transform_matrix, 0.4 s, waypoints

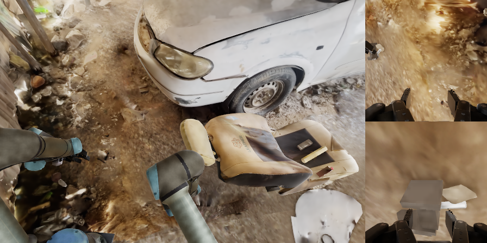R 463 93 -109, 50 5 -87, -10 100 0, 52. L 443 548 152, 11 -40 -91, -15 90 -41, 58. Camera -51 -57 1171, 63 4 -78, 7 -100 0
right matrix: -0.861 -0.100 0.498 0.463 -0.088 0.995 0.046 0.093 -0.500 -0.004 -0.866 -0.109; gripper: 0.052
left matrix: -0.983 -0.147 0.106 0.443 -0.177 0.901 -0.395 0.548 -0.037 -0.408 -0.912 0.152; gripper: 0.058

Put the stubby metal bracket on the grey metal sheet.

right matrix: -0.862 -0.101 0.496 0.464 -0.090 0.995 0.045 0.093 -0.498 -0.006 -0.867 -0.112; gripper: 0.012
left matrix: -0.984 -0.147 0.105 0.443 -0.176 0.901 -0.396 0.548 -0.037 -0.408 -0.912 0.152
